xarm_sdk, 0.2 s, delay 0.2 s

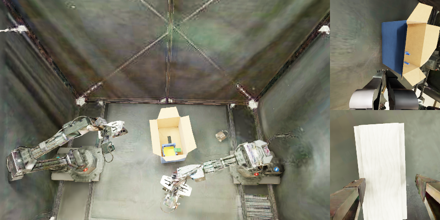R -156 -32 125, -29 13 -95, 38 93 1, 52. L 112 213 272, 9 -56 -82, 13 -81 57, 0. Camera -234 23 1239, 44 -1 -90, 2 -100 1
right.set_servo_cartesian([-156.2, -32.1, 125.2, 179.2, -18.5, 158.1])
right.set_gripper_position(841)
left.set_servo_cartesian([112.2, 212.7, 271.7, 145.4, -0.3, 9.1])
left.set_gripper_position(0)

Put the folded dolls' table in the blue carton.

right.set_servo_cartesian([-159.4, -36.9, 112.9, 180.4, -17.7, 158.4])
left.set_servo_cartesian([112.0, 212.6, 271.6, 145.4, -0.3, 9.1])
